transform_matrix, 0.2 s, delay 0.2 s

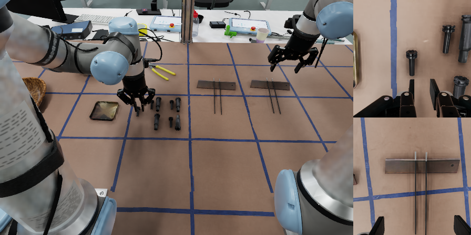R 544 -362 143, 12 -1 -99, -9 -100 0, 89. L 419 191 52, 0 0 -100, 5 -100 0, 24. Camera -90 41 591, 65 1 -76, 2 -100 1
right matrix: 0.989 -0.085 0.122 0.544 -0.085 -0.996 -0.006 -0.362 0.122 -0.004 -0.993 0.143; gripper: 0.089
left matrix: 0.999 0.048 -0.003 0.419 0.048 -0.999 -0.001 0.191 -0.003 0.001 -1.000 0.052; gripper: 0.024

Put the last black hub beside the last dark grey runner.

left matrix: 0.998 0.058 -0.002 0.427 0.058 -0.998 0.007 0.198 -0.002 -0.007 -1.000 0.052
